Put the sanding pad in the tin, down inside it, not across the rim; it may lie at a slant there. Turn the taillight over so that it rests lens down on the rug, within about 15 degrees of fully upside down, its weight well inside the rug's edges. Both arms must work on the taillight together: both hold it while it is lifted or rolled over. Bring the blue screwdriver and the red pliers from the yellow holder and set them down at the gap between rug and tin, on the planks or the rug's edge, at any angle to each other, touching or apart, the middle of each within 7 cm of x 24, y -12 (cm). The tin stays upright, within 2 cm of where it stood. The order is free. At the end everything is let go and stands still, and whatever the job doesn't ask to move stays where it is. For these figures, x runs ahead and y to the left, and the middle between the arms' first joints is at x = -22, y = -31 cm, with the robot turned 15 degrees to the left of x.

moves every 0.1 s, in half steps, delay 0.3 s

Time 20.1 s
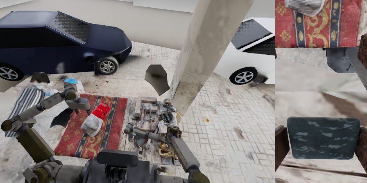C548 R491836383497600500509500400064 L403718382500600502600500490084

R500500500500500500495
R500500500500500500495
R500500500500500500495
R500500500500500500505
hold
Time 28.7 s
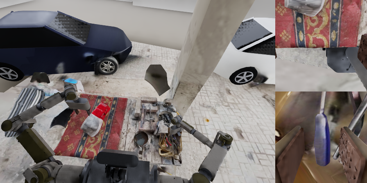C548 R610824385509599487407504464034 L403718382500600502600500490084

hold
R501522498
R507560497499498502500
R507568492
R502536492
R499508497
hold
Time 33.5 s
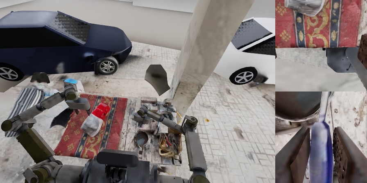C548 R510801401487599494404489526022 L403718382500600502600500490084

R435490488500508504490
R475496494
R496500500
hold
hold
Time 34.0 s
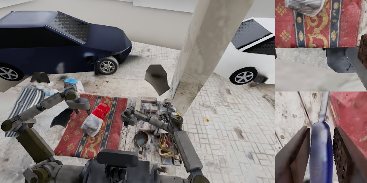C548 R480798397479598494410483540022 L403718382500600502600500490084

hold
R495520504
R491574511499502502490
R491634511
R498668496
R504660479
R504610474
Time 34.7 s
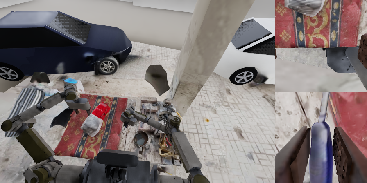C548 R479812401478597495411482541022 L403718382500600502600500490084

R502546485
R499510495
hold
hold
hold
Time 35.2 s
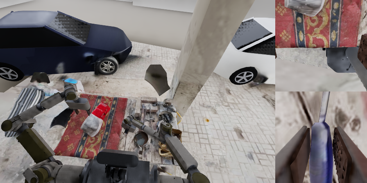C548 R480835398479597494411483542022 L403718382500600502600500490084

hold
R500500500501498498514
R500500500501498498509
hold
hold
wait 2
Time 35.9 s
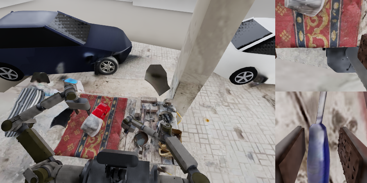C548 R480835398479598494410483541031 L403718382500600502600500490084

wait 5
R497476505
R493420512499502502500
R492360516
R501332510
R510344499
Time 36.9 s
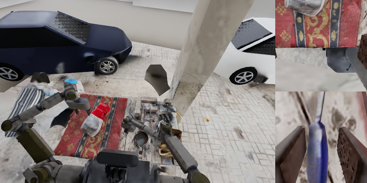C548 R478828398479597493410483541031 L403718382500600502600500490084

R514396497
R509458501
R503492499
hold
hold
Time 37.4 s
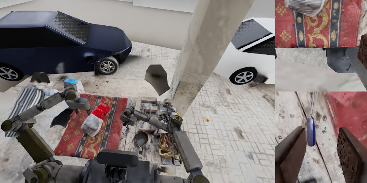C548 R480797398478597495410482541031 L403718382500600502600500490084

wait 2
R508502502501496498500
R531506507502492497500
R558510512504486498500
R589516514504480498500
R617522515505474496500
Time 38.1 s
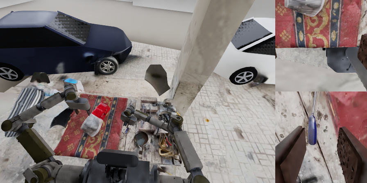C548 R482798398480598494409483538031 L403718382500600502600500490084

R639524510508470495500
R657526504507466492500
R670526493507462492500
R676522483507462492500
R679520471505460491500
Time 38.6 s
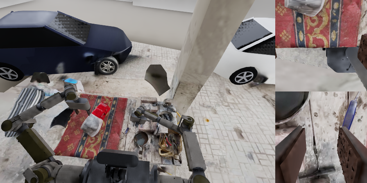C548 R513803401485599495402486511031 L403718382500600502600500490084

R675516459503460490500
R668512447503460490500
R657508441502462492500
R643504437501464491500
R626500436500468493500
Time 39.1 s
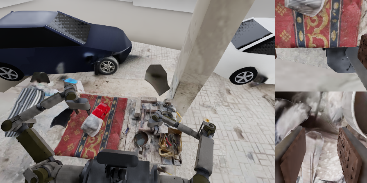C548 R553807393493600496403493475031 L403718382500600502600500490084

R602498440499472495500
R582496449499478495500
R559496461499484495500
R533498476499492497500
R512500491
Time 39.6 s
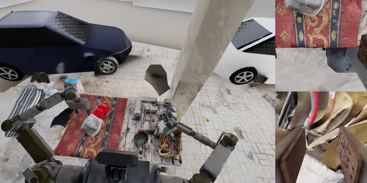C548 R585807378501600495416498446031 L403718382500600502600500490084

hold
hold
hold
hold
R500536500
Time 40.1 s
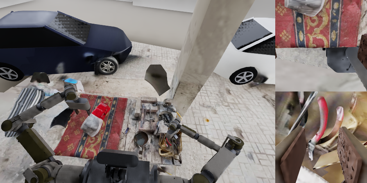C548 R591807373503600495419500442031 L403718382500600502600500490084

R502602497
R505618489
R501566487
R500516493
hold
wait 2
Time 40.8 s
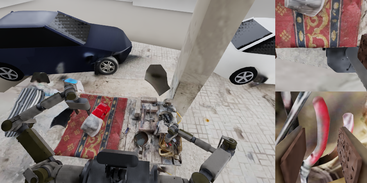C548 R592825372503600495419499441031 L403718382500600502600500490084

R500520500
R503560499
R502568497
R500538493
R499510497
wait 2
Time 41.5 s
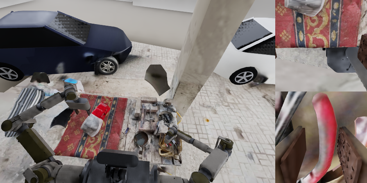C548 R592834372503600495419500441031 L403718382500600502600500490084

hold
R500500500500498500493
R500500500500498500493
R498500499500500500486
R500498500500500500486
R501500498500500500488
R500500500500500500493
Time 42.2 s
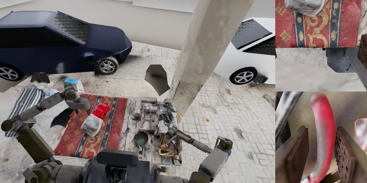C548 R592834372503600495419500441022 L403718382500600502600500490084

R500500500500500500493
R500500500500500500493
hold
hold
hold
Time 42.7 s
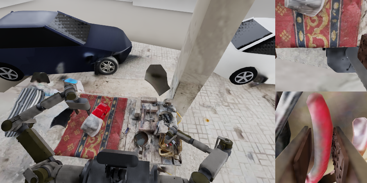C548 R592834372503600495419500441019 L403718382500600502600500490084

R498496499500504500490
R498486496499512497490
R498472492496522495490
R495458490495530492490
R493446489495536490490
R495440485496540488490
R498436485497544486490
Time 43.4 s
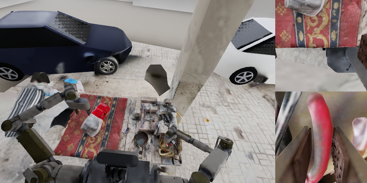C548 R592830370506599492411502455019 L403718382500600502600500490084

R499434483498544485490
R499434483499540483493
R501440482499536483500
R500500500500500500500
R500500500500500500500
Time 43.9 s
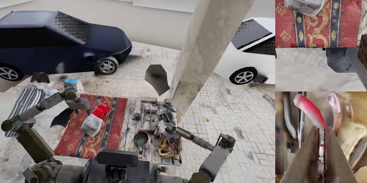C548 R592815365514598484401513490002 L403718382500600502600500490084

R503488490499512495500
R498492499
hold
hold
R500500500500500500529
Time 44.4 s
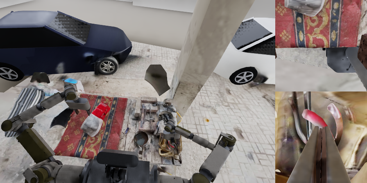C548 R592810363518597482402518500000 L403718382500600502600500490084

R500500500500500500529
R500500500500500500513
hold
hold
hold
hold
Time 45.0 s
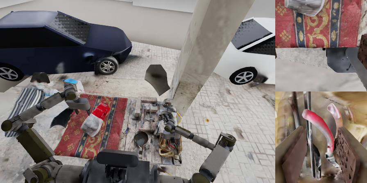C548 R592810363517597482402518500029 L403718382500600502600500490084

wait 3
R503502499500494500500
R505512499499478495500
R507522497499460490500
R504528493498444487500
R502530492495436485500
R494528494495434485500
R489524495495438485500
R489518495495446485500
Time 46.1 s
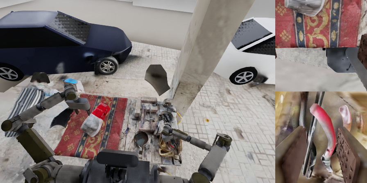C548 R594815363532594491412526461029 L403718382500600502600500490084

R488512497495458490500
R490508497497474493500
R494504499499490497500
hold
hold
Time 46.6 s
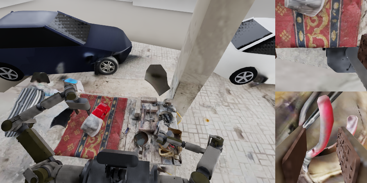C548 R592819363544590504440532427029 L403718382500600502600500490084

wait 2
R509518501
R527552502
R531560500
R519532495
R505508499
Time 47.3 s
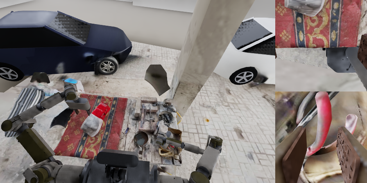C548 R592822363543590505441532426029 L403718382500600502600500490084

hold
hold
hold
R500500500500500500491
R498500499500500500491
R501500498500500500484
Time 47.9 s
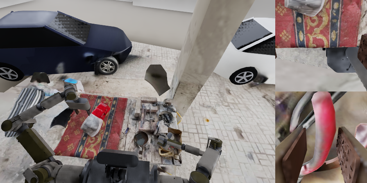C548 R596828363544590504441532426029 L403718382500600502600500490084

R500500500500500500485
R500500500500500500487
R500500500500500500491
R500500500500500500491
R500500500500500500491
